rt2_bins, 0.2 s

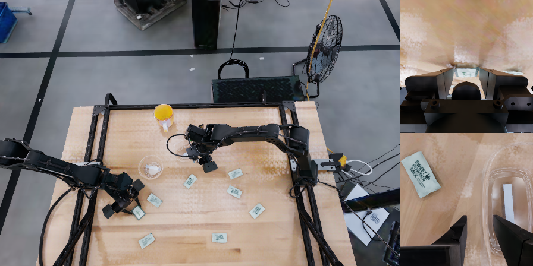R 93 -10 42, -8 36 -93, 92 38 7, 28. L -112 250 12, -49 -44 -75, 68 -73 -2, 37. Camera -211 -28 996, 40 0 -91, -2 -100 -1

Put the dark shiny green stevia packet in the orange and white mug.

0 128 128 133 128 128 128 165 128 128 130 128 128 128 157
